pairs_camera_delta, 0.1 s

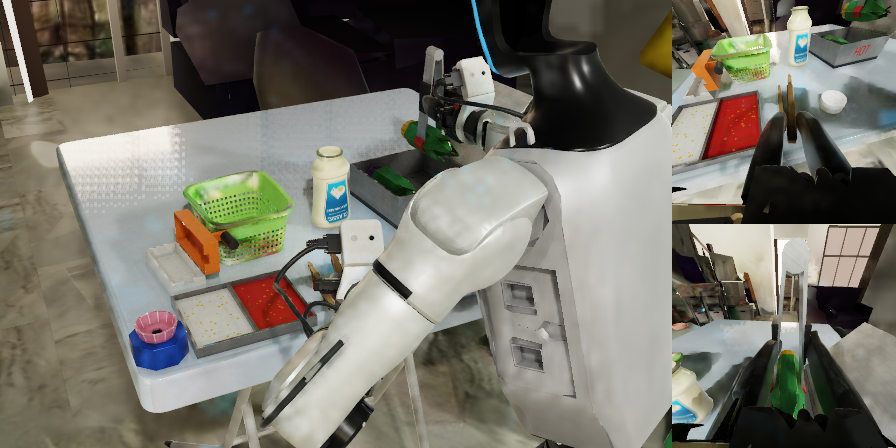R 151 -185 1176, -47 -42 78, 88 -23 41, 34. L 10 71 941, -20 -12 97, 98 -2 20, 9. Camera 571, 0 -87 -48

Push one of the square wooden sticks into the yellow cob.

R: position x=+10 y=-1 z=-22 rotation rx=+1.0 ry=-6.1 rz=-3.4 grip=-34 | L: position x=-23 y=-16 z=-22 rotation rx=+2.0 ry=+5.4 rz=+4.7 grip=-9
